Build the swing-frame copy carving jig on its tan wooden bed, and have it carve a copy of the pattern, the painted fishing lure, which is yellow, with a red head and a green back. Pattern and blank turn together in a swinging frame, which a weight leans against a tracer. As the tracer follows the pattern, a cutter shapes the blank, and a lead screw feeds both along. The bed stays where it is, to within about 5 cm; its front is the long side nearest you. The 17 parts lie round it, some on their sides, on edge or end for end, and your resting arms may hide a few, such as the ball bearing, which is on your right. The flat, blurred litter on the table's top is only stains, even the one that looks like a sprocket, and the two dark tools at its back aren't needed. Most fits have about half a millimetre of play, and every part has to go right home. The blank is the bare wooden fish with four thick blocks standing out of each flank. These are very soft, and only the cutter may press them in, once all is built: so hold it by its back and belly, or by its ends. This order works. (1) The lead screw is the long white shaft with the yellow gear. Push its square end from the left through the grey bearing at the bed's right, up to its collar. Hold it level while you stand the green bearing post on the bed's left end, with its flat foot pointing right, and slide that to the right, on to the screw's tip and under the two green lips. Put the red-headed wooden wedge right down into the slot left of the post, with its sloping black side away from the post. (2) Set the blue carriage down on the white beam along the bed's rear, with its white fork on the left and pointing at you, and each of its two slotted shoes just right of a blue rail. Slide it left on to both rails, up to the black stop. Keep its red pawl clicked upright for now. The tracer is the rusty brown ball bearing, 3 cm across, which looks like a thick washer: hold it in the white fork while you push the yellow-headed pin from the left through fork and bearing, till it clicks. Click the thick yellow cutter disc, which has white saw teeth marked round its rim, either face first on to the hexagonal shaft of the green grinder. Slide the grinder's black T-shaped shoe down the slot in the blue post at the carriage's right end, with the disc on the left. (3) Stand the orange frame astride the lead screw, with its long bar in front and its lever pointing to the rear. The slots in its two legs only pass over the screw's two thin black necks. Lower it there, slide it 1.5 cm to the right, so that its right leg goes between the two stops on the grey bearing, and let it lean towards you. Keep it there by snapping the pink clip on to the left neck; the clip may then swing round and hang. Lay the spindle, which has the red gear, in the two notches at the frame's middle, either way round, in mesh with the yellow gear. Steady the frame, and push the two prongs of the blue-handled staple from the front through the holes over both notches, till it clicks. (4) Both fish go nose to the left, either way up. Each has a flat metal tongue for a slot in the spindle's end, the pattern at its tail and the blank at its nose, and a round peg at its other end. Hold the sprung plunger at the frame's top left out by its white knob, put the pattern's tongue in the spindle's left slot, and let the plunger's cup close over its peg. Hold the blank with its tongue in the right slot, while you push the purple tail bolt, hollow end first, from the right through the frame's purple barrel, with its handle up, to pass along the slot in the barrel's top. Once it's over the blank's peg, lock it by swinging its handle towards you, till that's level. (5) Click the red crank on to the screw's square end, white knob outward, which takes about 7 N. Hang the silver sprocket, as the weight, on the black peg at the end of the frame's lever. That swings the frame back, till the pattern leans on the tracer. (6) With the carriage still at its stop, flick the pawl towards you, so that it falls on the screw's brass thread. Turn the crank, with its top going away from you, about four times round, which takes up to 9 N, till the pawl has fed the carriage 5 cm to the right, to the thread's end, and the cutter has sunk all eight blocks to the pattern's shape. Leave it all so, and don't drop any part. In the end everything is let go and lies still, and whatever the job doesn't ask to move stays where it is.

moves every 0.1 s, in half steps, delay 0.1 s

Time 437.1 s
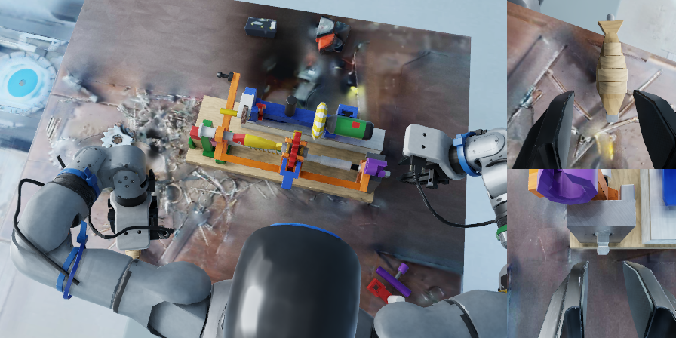C572 R563692311445583506518505598026e588648261 L449704282491589455402483487043e435645271

R490496502 L492500501
R490496502 L492500501
R490496502 L492500501
R490496502 L492500501
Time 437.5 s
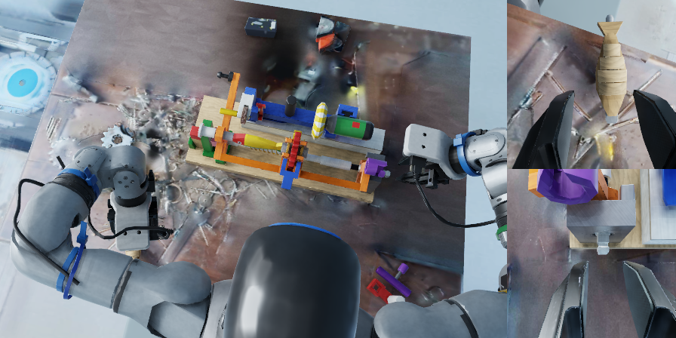C572 R563692311445583506518505598026e588648261 L449704281491588454402483488043e435645271

R490496502 L492500503
R490496502 L492500503
R490496502 L492500503
R490496503 L494500503
R494498503 L494500503
R496498503 L494500501
L494500503
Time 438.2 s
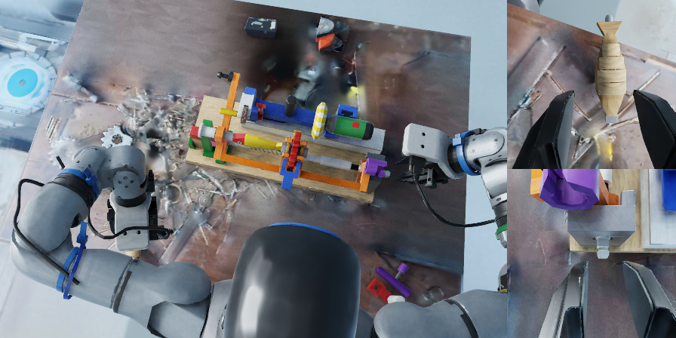C572 R562691311444583506517504598026e588648261 L449704281491588454402483487043e435645271

L494500503
L492500503
L494500503
L494500503
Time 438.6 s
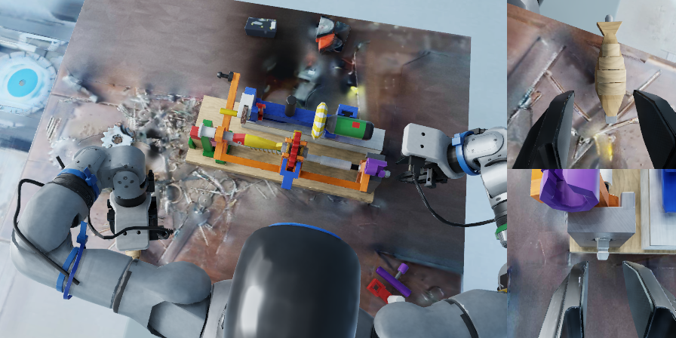C572 R562691311444582506517504598026e588648262 L449704281491588454402483487043e435645271

R494504501 L490506500500496502500
R490510503496500501500 L488512498502496500500
R488514504 L486514498502496498500
R492516501494500501500 L484512498502496498500
R500514500 L484510500
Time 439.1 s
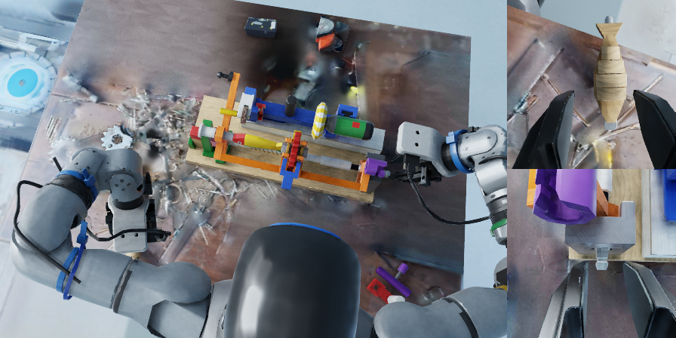C572 R560692312443582505516505599026e587649263 L448706281493589454402485487043e435645271

R498514500496502499500 L488506502
R498516500494502499500 L490502503
R498516500494502499500 L492500503
R500512500 L492500503
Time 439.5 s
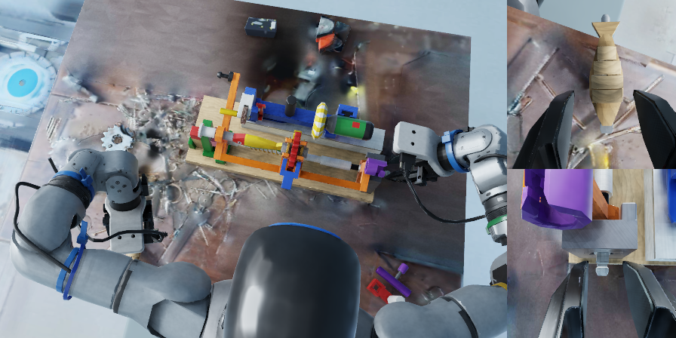C572 R559694312442581503517508598026e586650264 L447706280494589454402486486043e435646271

R502508500 L494500503
R502506500 L494500503
R502504500 L494500503
R504504499 L494502503
R504504497 L492500503
R504504499 L494500503
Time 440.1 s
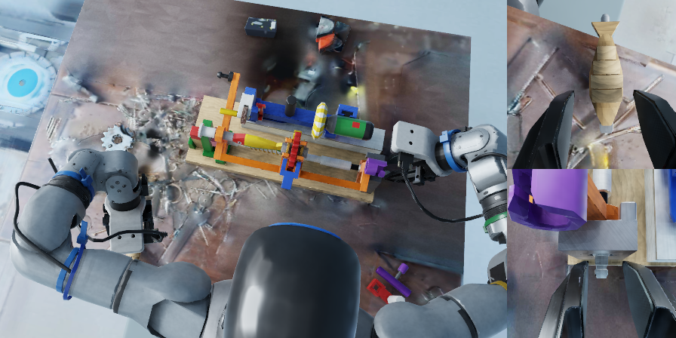C572 R559695312442581503517509598026e586650265 L447706280494589454402486486043e435646271

R502504500 L494500503
R504504497 L496500503
R502502498 L496500503
R502502498 L496500503
R504502497 L496500503
R504502497 L496500503
R504504497 L496500503
R504504499 L496500503
R504502499
R504502499
R504502497
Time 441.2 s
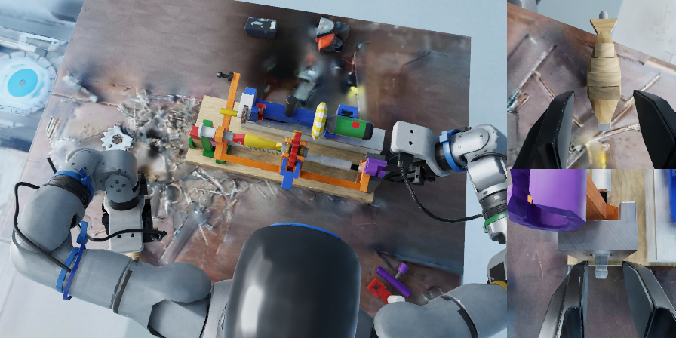C572 R559695312442581503517509598026e586650265 L447706281494589455402485485043e435646271

R504502499
R504502499
R508506497 L499508496502498498500
R507508495499502494500 L499514492
R509510493497502494500 L497518490
R513512490497502492500 L495518493
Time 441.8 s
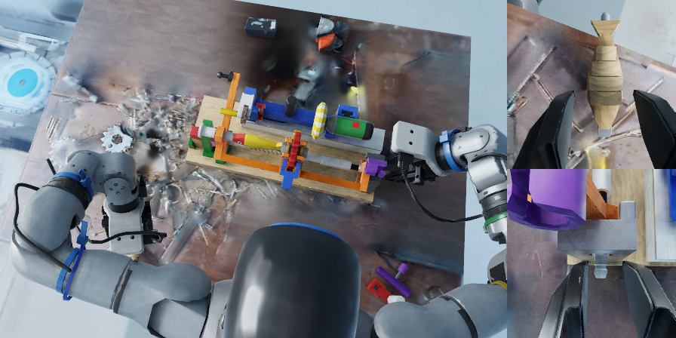C572 R559695312442581503518509598026e586650265 L446708280495589455402486484043e435646270

R509510493497502494500 L495512495
R505512493 L497508496
R501512496 L500506498
R501514496 L499506496
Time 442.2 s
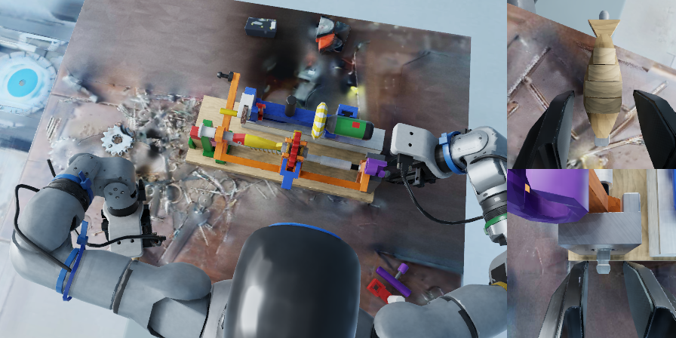C572 R559696312444582503519509598026e586650264 L446710279495589455402486483043e434646270

R499514496 L501506496
R497514496 L501504496
R495514497
R497512496 L500500498500502500494
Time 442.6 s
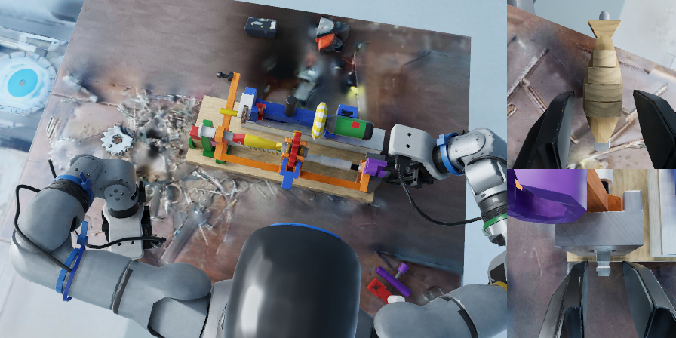C572 R559697312444583503519509598026e586651264 L446711279495589455402486483043e434646270

R501510494 L500500498500502500494
R501508496
R501506496
R503506495
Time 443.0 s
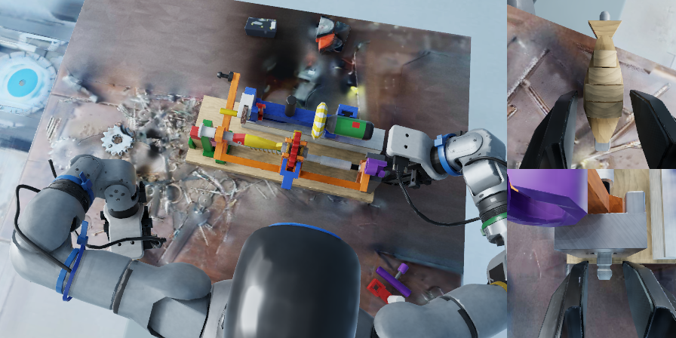C572 R558698312444583503519509598026e586651264 L446711279495589456402486483038e434646270

R503506495
R503504495498500498475 L500500500500500500475
R503506495498500498475 L500498500500500500475
R503504495498500498488 L500498500500500500485
R504506499500500498492 L500496500500500500487
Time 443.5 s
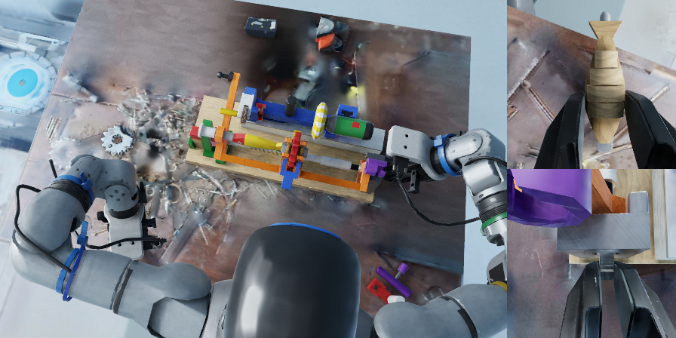C572 R558698311444582502518510598010e586651264 L446711279495589456402486484027e434646270

R504506499500500498492 L500496500500500500487
R504506497500500498492e500492500 L500494500500500500487
R504504497e500490500 L502496500
R504506497 L502496500
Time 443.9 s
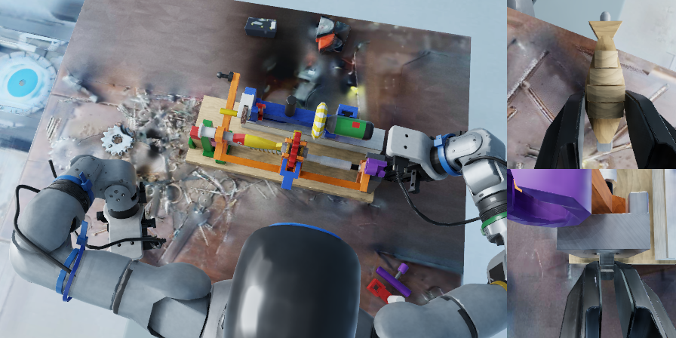C572 R558698311444583502518510598010e586651265 L446710279494589455402486484027e434646270

R504506497
R504506497
R504506497
R504506497
R504506497
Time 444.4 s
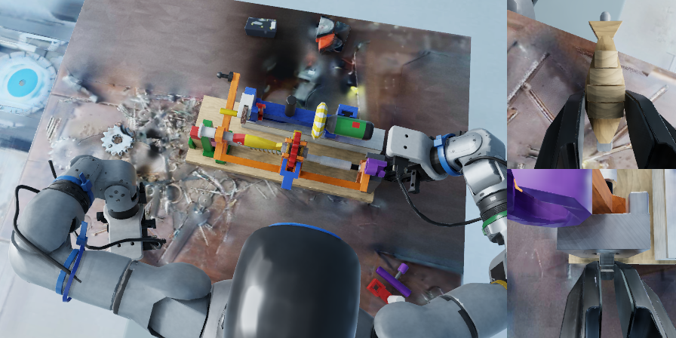C572 R558698311444583502518510598010e586650265 L446710278494589455402486484027e434646270

R504506497
R504504497
R504506499
R504504499513500494491 L521478503499496494490
R502502500527500492491 L543458506498494486490
R502500500525500494491 L543462506498494486490
